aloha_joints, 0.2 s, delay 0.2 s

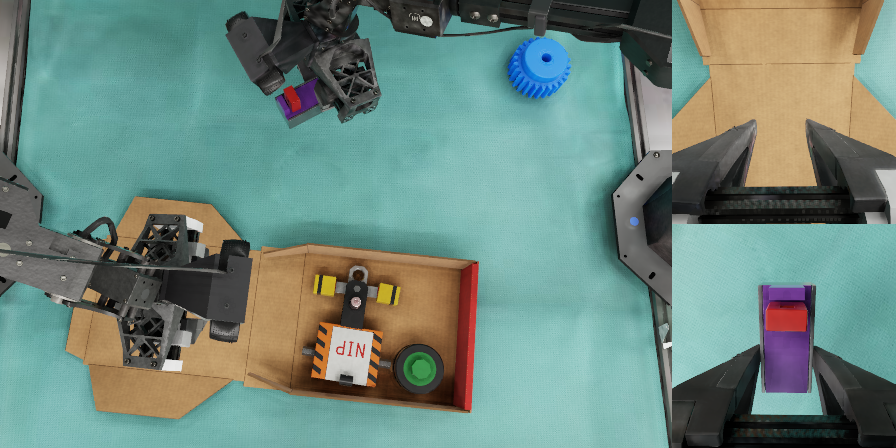R joints -23 29 -11 12 64 -55, 160 17 99, -12 19 -97, 88 47 -1, 36. L joints -20 -8 40 6 40 -17, -99 146 112, -4 -31 -95, -99 11 1, 36. Camera -160 13 786, 22 -2 -98, -1 -100 2
[-0.344, -0.138, 0.700, 0.100, 0.691, -0.301, 0.54, -0.399, 0.511, -0.185, 0.211, 1.116, -0.964, 0.54]

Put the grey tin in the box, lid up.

[-0.344, -0.138, 0.700, 0.100, 0.691, -0.301, 0.54, -0.338, 0.369, -0.018, 0.236, 1.109, -1.092, 0.00]
